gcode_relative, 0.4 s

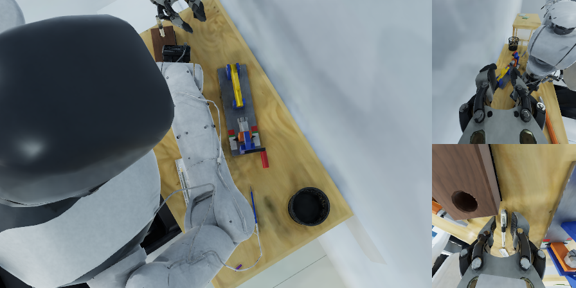R 252 128 12, 3 7 -100, 86 -51 0, 31. L 345 213 239, 23 -96 -18, -97 -24 0, 28. Camera 155 -197 1359, 8 14 -99, 86 -51 0

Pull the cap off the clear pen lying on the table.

T1 G91 G1 X0.0 Y0.0 Z0.0 A0.0 B0.0 C-0.5 S0.0
